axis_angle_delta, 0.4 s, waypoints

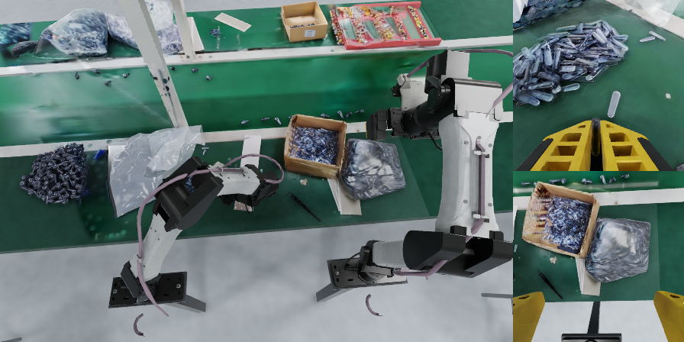R 274 -356 309, 43 2 -90, -2 -100 -3, 94. L 315 113 12, 55 64 -54, 76 -65 1, 6. Camera -122 -8 871, 49 -1 -87, -7 -100 -3

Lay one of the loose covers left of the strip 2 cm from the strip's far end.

right position: 0.0 0.0 0.0; rotation: -0.18 -0.97 0.13 0.1
left position: 0.7 -1.7 5.6; rotation: -0.46 0.05 -0.89 6.1; gripper: 0.0
